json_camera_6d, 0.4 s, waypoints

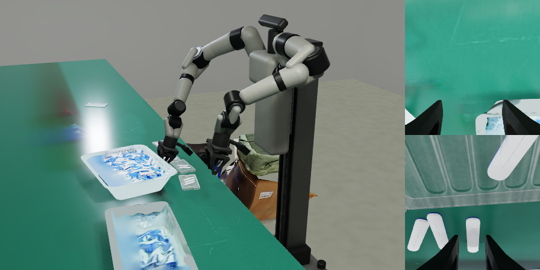R -172 130 2051, -32 92 21, 35 32 -88, 21. L 36 117 1659, -25 93 26, 26 32 -91, 47. Camera 839, 0 -94 -34
{"right": {"position": [-0.172, 0.130, 2.051], "rotation": [0.879, 0.208, 0.429, 0.353, 0.323, -0.878], "gripper": 0.021}, "left": {"position": [0.036, 0.117, 1.659], "rotation": [0.934, 0.157, 0.320, 0.258, 0.319, -0.912], "gripper": 0.047}}

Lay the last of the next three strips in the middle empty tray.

{"right": {"position": [-0.172, 0.132, 2.052], "rotation": [0.878, 0.209, 0.430, 0.354, 0.321, -0.879], "gripper": 0.016}, "left": {"position": [0.037, 0.117, 1.656], "rotation": [0.933, 0.156, 0.324, 0.264, 0.317, -0.911], "gripper": 0.048}}
